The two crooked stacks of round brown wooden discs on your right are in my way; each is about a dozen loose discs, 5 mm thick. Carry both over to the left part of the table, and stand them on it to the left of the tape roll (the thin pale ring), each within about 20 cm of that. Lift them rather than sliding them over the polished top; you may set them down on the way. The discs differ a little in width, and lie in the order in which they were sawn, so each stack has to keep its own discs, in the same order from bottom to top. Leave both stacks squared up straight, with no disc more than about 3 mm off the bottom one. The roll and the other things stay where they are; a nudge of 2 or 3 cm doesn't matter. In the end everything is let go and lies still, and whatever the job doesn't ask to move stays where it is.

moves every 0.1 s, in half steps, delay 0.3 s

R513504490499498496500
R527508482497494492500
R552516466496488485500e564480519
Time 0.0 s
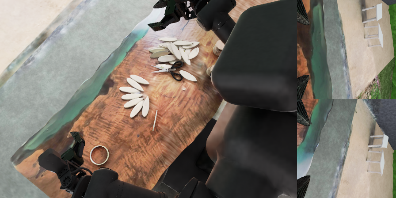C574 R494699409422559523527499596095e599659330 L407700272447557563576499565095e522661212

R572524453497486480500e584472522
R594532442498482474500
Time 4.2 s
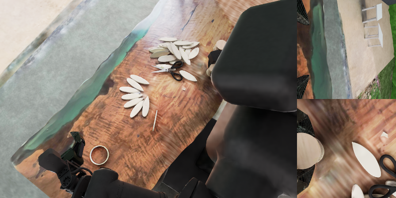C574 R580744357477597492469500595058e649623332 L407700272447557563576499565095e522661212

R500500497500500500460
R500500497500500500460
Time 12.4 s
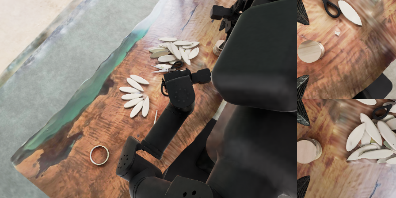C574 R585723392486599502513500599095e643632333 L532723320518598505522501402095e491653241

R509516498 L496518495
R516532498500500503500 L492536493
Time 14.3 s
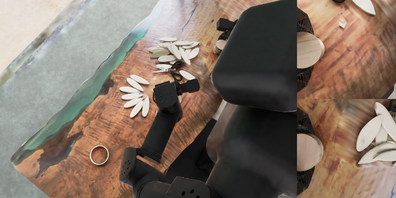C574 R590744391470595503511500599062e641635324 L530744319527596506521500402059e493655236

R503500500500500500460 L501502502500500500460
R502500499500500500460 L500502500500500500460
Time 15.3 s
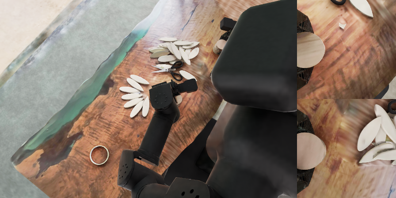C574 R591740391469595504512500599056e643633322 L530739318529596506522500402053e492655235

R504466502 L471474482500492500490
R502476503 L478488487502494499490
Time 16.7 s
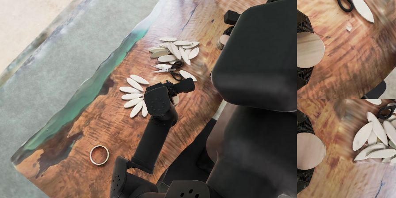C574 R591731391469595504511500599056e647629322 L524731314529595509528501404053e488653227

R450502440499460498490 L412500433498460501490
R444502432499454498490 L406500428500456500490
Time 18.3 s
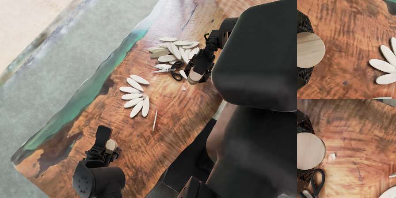C574 R547732338490595471407502537056e632634353 L447731259507595530597500477053e489634179

R425502437501452504490 L395500421498474501490
R429506436500452503490 L394498422498474501490
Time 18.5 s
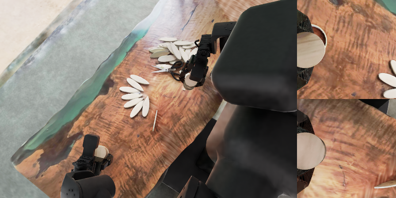C574 R542732331495595469402502520056e625639355 L437731251504595530599500485053e488633178

R438526451500458503490 L410520433500474500490
R455544466500464503490 L424542445500474500490
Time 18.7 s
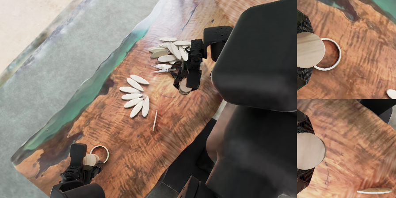C574 R536732324501595469400502503056e617644355 L427732243501595530600501494053e487632178

R476548485501476502490 L461554472502480499490
R484540495501486502490 L483554490500486500490
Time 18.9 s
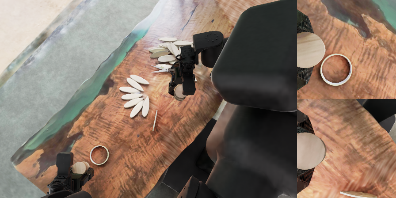C574 R531736320504595469401501488056e610648355 L418734236498596530600501503053e485633180

R493528498500492500490 L497540500500492500490
R495518496 L498526501500494500490
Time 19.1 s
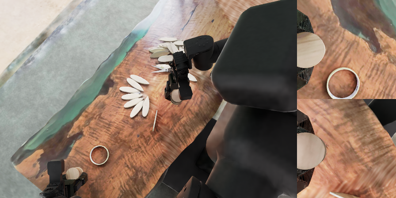C574 R529740319506595470402500481056e605650355 L414740234496595530600501510053e485636183

R496510498 L497510500
R496504498 L500504503
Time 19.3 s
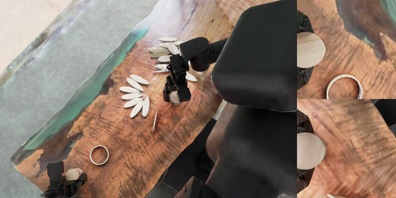C574 R529743319507595470402501479056e604650355 L414743234496595530599500512053e485637185

R496500498
R498500497
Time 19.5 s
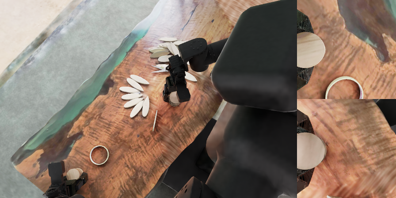C574 R529744319507595470402501479056e603650355 L414744234495595530599501513053e485638186

R498500497
R498500497
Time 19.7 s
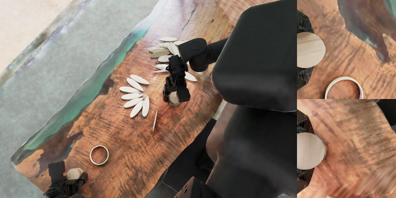C574 R529744319507595470402501479056e603650355 L414744234495595530599501513053e485638186

R498500497
R498500497
R498500497
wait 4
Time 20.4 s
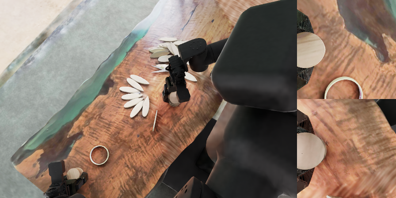C574 R529744318507595470402500479056e603651355 L414744234495595530599501513053e485638186

R500498500500498500540 L500498500500500500540
R500498500500498500540 L500498500500500500540
R500486500500500500536 L500482500500500500539
R500474500500500500521 L502468499500500500523
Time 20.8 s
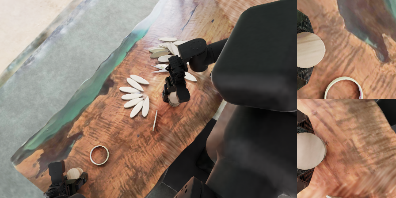C574 R529744318507595470402500478058e603651355 L414744234495595529599501513055e485638186

R501446502500500500507 L502434499500502500509
R504426505 L507412500
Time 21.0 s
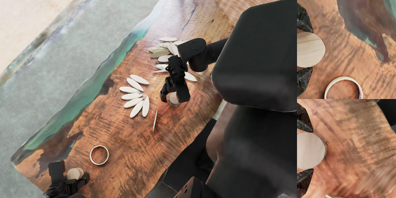C574 R528742318507595470403500478091e603650355 L414742234495595529599501514090e485637185

R508420524498520501500 L539418528500516500500
R512422543497538500500 L576440555499528498500
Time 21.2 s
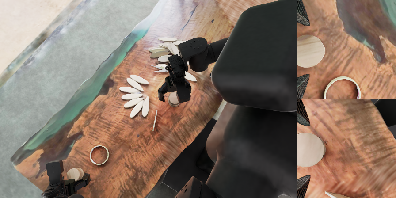C574 R528738318507595470403500477095e604650355 L414738234495596529599501514096e485635182

R523452560498550497500 L608474574498536497500
R521476562497554500500 L615492576496538498500
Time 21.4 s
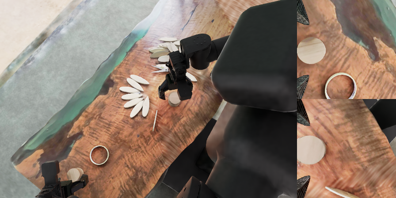C574 R528729319505595468401499483095e608648356 L415728235495596529599502510096e485632179

R528490567496556498500 L623502580498540497500
R529488568496554498500 L620500580498540497500
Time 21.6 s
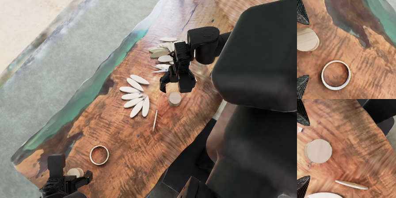C574 R528723325499594467400499500095e613645357 L424724243498596528600502499095e486630176

R532486589494552499500e559460498 L616500578498540497500
R535482604494550502500e557456500 L615498583499540498500
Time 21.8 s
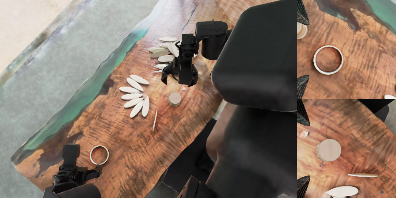C574 R530722331492594466402499520095e619643356 L436725251502596527599502485095e486630176

R540482623497540500500 L615498583499540498500
R540482620496530501500 L618496584499540498500
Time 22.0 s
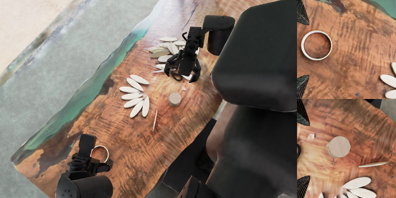C574 R532720342483593466410499543095e626638355 L450725260507597525595502468095e486632178

R535484614497520502500 L617496582499540498500e500542550
R533486600498512501500 L617496582499540498500e500546560
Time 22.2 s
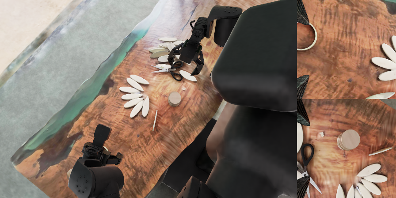C574 R536717353478592466416500554095e630635355 L460725268510597523590502456095e485635182

R523490570499506498500 L617498582499538498500
R514492549499504498500 L616496581497538500500
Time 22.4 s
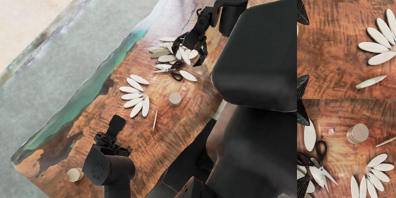C574 R538716364475591466419499559095e632632356 L471725276512597520583502444095e486639187

R505496524 L616496581497540500500
R504498512 L615498579497540500500
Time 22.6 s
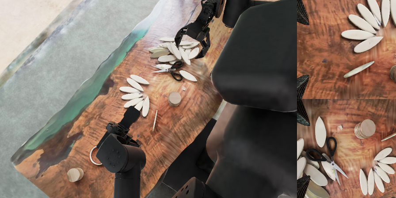C574 R540715369475591466420500560095e632631357 L480725282514597519577502436095e485642192

L611498577497540500500
L611498577498540501500
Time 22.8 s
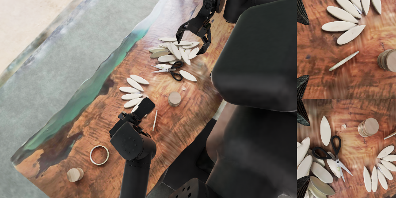C574 R541715372474591466420500561095e632631358 L491724291516597516567501426095e485646200

L611498577498540501500
L612500576498540501500
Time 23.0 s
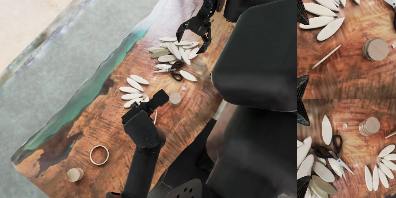C574 R541715372474591466421500561095e632631358 L505724301517598512554501416095e486650212

L596498568498536501500
L586500558497532502500
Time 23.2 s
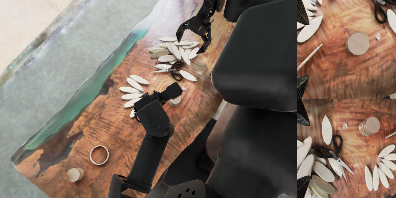C574 R541715372474591466421500561095e632630358 L513724307518598510545501411095e487652220

L558500541497522502500
L541500524498514501500
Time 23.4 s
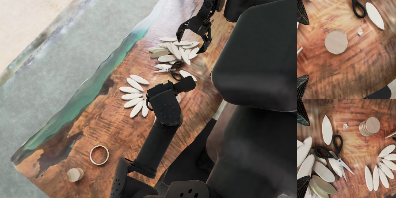C574 R541714372474591466420500561095e632630358 L525724316519598507530501405095e490654233

L516502508498506501500
L509500498
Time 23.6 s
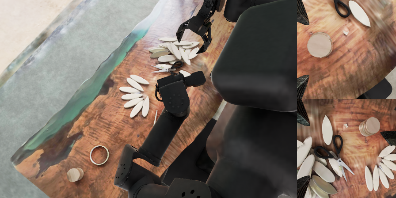C574 R541714372475591466420500561095e632630358 L531723320518598506524501403095e492654238

L502500496
L502500496
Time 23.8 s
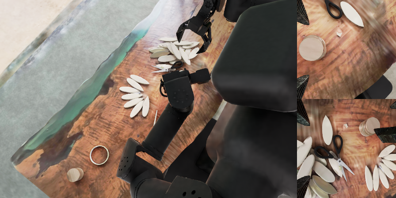C574 R541714372475591466420500561095e632630358 L532723321518598506523501403095e492654240

L502500496
L502500496
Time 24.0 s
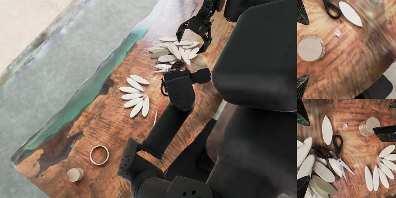C574 R541714372475591466420500561095e632630358 L532724321518598505522501403095e492654240

L502500496
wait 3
L497518500
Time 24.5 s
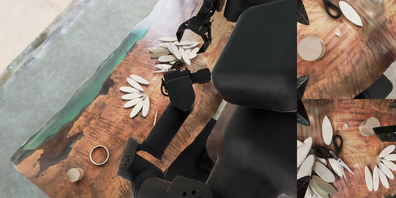C574 R541714372475591466420500561095e632630358 L532724320518598505522501402095e492654240

L491536502
L487568502
L487590500
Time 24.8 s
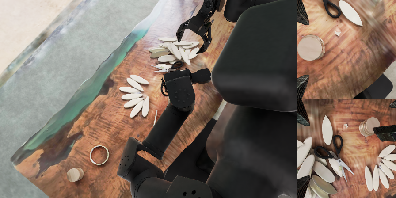C574 R541714372475591466420500561095e632630358 L532726320518598504521500402095e493654240

L491588494
L492574496
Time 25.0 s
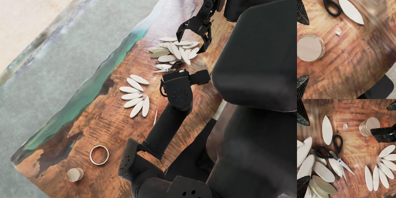C574 R541714372475591466420500561095e632630358 L531730321518598505521501402095e494655240

L494548499498498501488
L497530500498498501488
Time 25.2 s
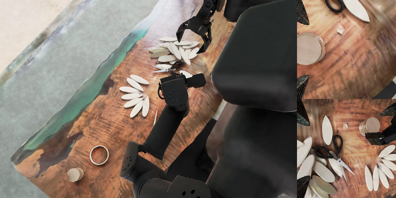C574 R541714372475591466420500561095e632630358 L530741320518598504521500402095e496656239

L501508504503500500479
L500496500503500500484
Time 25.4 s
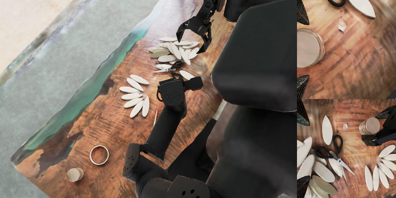C574 R541714372475591466420500561095e632630358 L529745320518598503522500402094e496656240

L498490501501500502479
L497490500500500500485
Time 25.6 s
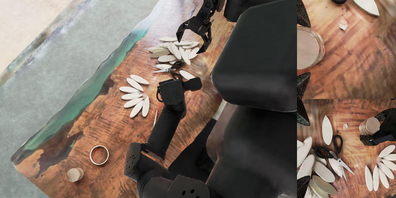C574 R541714372475591466420500561095e632630358 L529746320518598504522500402079e497656240

L500494500503500490490
L500498500504500482500
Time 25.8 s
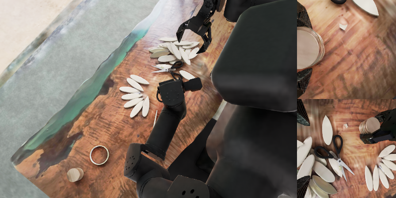C574 R541714372475591466420500561095e632630358 L529745320517598504522501402071e497656240

L492500503506498481500
L494500502505498484500
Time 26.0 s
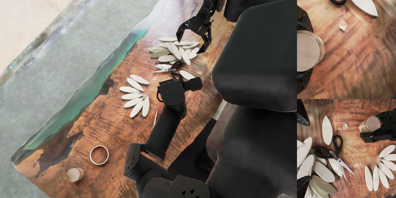C574 R541714372475591466420500561095e632630358 L530745320521598504521500402062e496656239

L493500500503498490493
L496500501500498497493
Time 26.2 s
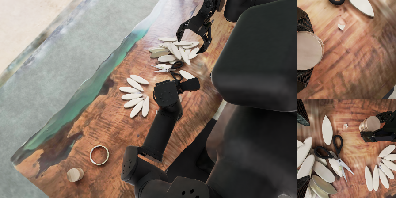C574 R541714372475591466420500561095e632630358 L530744320528596506521500402062e494655237

L497500502500498500460
L498502501501498502460
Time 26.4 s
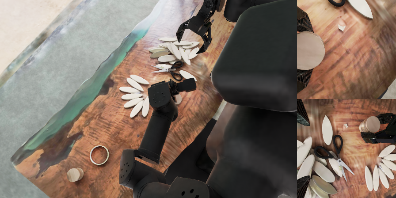C574 R541714372475591466420500561095e632630358 L529744320532595507521500402059e493655236

L498502501501498502460
L498502501500498500460
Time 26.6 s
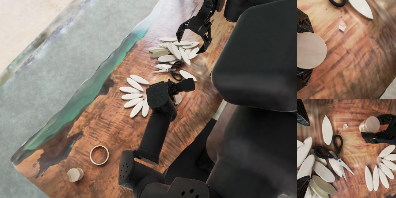C574 R541714372475591466420500561095e632630358 L529744320532595507521500402056e493655236

L498502501500500500460
L498490501
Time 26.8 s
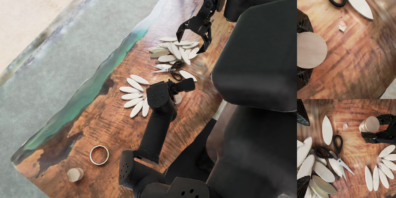C574 R541714372475591466420500561095e632630358 L529744320531595507521500402056e493655236

L498480501
L498460501
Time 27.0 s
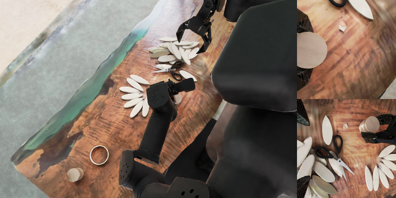C574 R541714372475591466420500561095e632630358 L529744320532595507522500402056e493655236

L496444501
L484444492503494500490
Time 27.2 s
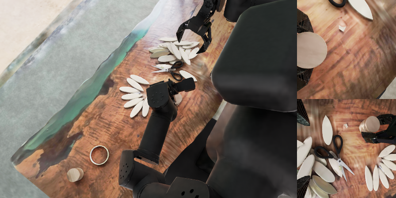C574 R541714372475591466420500561095e632630358 L530741320532595506521500402056e493655235

L474452482503490500490
L475476476500492500490e478490467
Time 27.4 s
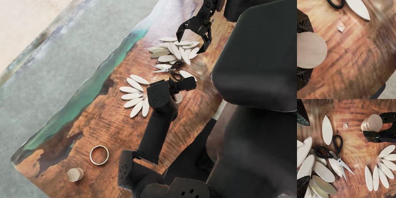C574 R541714372475591466420500561095e632630358 L530737319532595506521499402056e492655234

L484490482502494499490e483492478
L487498492
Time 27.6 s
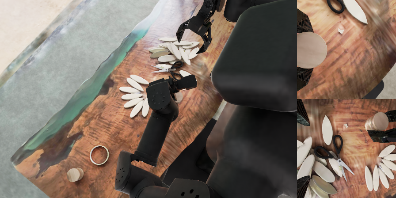C574 R541714372475591466420500561095e632630358 L527732317531595508525500403056e489654231

L493500498
L498498504
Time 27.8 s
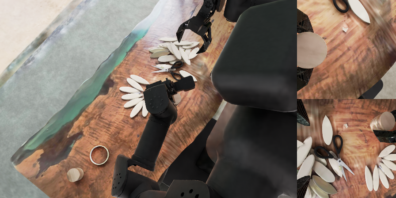C574 R541714372475591466420500561095e632630358 L526731316532594508526500403056e488653229

L498498504
L498498504
